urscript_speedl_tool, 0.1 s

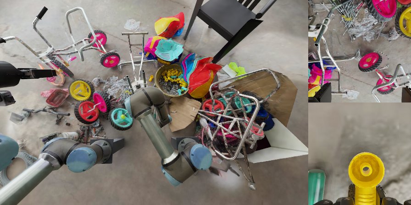R -55 1253 89, -1 100 1, -100 -1 -9, 26. L -439 401 216, -3 87 50, -100 -2 -2, 88. Camera 1290, 1 97 23, 100 -1 0

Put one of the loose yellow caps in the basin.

speedl(in_tool([-0.112, -0.065, -0.213, -0.01, 0.00, 0.70]), a=5) # right
rq_move(255) # right
speedl(in_tool([0.000, 0.000, 0.000, 0.00, 0.00, 0.00]), a=5) # left
rq_move(0) # left
